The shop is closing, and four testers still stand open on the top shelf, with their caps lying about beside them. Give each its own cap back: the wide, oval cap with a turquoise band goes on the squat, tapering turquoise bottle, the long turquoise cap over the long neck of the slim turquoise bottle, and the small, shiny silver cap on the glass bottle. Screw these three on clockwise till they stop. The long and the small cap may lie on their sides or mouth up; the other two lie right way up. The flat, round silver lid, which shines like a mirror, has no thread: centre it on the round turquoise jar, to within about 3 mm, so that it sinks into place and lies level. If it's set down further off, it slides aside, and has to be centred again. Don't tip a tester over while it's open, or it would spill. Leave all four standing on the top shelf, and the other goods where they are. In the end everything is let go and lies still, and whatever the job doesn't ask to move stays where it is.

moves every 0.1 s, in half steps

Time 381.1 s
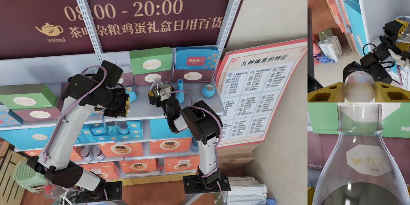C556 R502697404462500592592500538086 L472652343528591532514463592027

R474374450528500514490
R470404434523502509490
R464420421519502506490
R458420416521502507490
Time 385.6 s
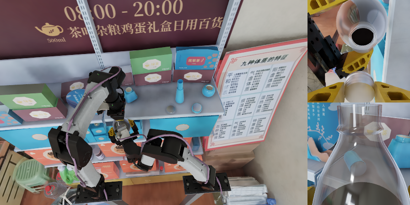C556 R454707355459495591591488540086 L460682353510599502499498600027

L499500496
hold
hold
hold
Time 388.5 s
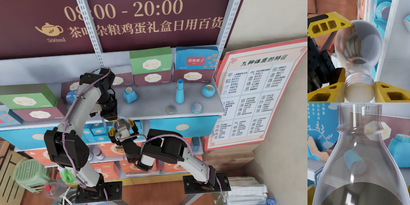C556 R454707355459496591591488540086 L451686355510600502486499599027

L502512498
L502514498
L504512501
L504510502
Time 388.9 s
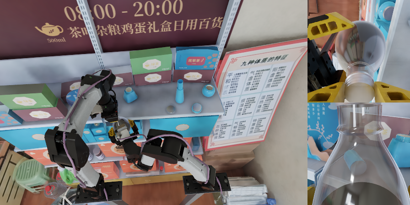C556 R454707355459496591591488540086 L452688354510599501486500599027

L504510501
L502510500
L502510500
L502508500
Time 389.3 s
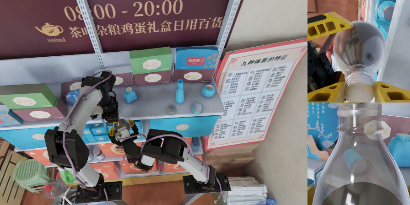C556 R454707355459496591591488540086 L452690355511599502485499599027

L502506500
L502504500
L502504500
hold
L502504500
L500504500
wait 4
R500496500
R500496500
R500496500 L500504500500500502509
R500494500 L502508500
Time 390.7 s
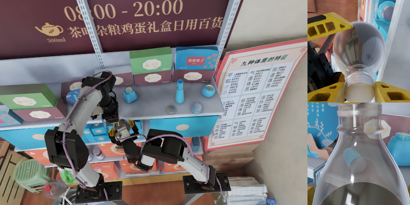C556 R454708355459497591591487540086 L452690355510599502485499599027

R500494500 L502508500504538502500
R500492500 L502506500508576503500
R500490502503498506490 L502502498510608503500
R500488502503498506490 L502502498512624503500
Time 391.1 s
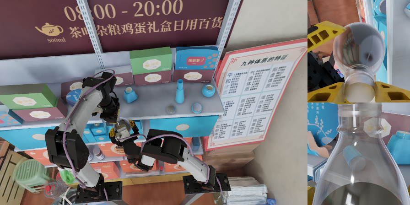C556 R454709355459498591591486540086 L452691355510599503516496599027

R500488500503498506490 L502502498512632503500
R498488500503498506490 L502504498514636504500
R498488500503498506490 L502504498514640504500
R500488500503500506490 L502504498513640506500
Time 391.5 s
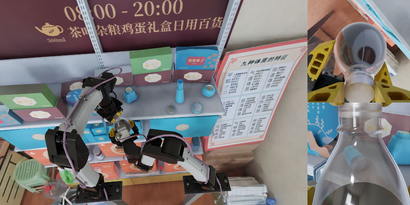C556 R454709355459498591590486540086 L452691355510599503571491570027

R498488500503500508490 L502502498513642506500
R500486500503500508490 L502502498513642506500
R500486500503500508490 L502502498514642504500
R502488500501500506490 L502502500514640504500
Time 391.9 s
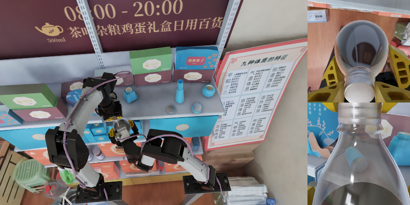C556 R453708355458497591590487541086 L451692354509600502599490512027

R502490500501502506490 L502500500514640504500
R502492502 L502500502514640504500
R504492502 L504500502514642504500
R504492502501502506490 L504500502514642504500
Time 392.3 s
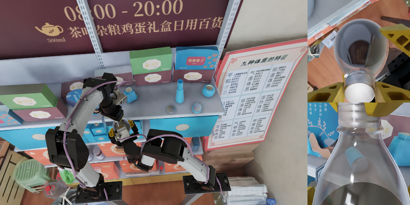C556 R453708355458497591590487541086 L451692354510600502586493449027

R504492502501502506490 L502500502514642504500
R502492500 L502500502514642504500
R502492500 L502500502514644504500
R500492500 L502500502514644504500
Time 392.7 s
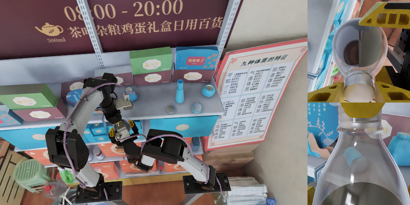C556 R454708355459497591590487541086 L451692354510599502538498408028

R500492500 L502500502516644504500
R498492500 L500502500516646504500
R498492500 L500502500516646504500
R498490500 L500500500516648504500
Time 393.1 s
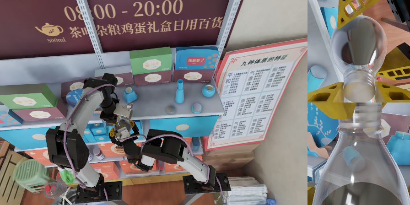C556 R454708355460497592591486540086 L451693355509600502484504401028

R496488498501498506490 L502496498510610503500
R496488498501498506490 L502496496506572501500
R496488498501498506490 L503496494502542498500
R498488500501498506490 L505496495500528498500
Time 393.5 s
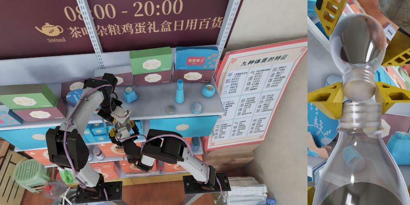C556 R454708355460497592591486539086 L451693356508600503446507416027

R498488500501498506490 L505496495498520498500
R498490500501498506490 L505496493499514496500
R496490498501498506490 L505496493499510496500
R498490500 L505496493497506496500
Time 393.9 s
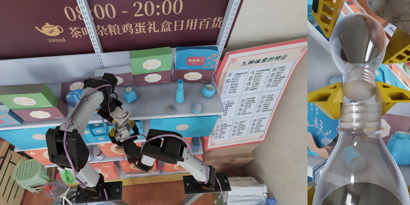C556 R454708355460497591591487540086 L451693356508600504440508420027

R498490500 L505496493
R498490500 L505496493
R498490498 L505496493
R498490500 L505496493
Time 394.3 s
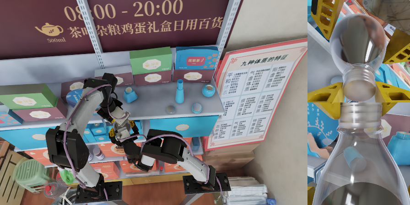C556 R454708355459497591591487540086 L450693356508600503439508421027

R500490500 L505498495
R500492500 L505498495
R500492500 L505500495
R502494502 L504500497
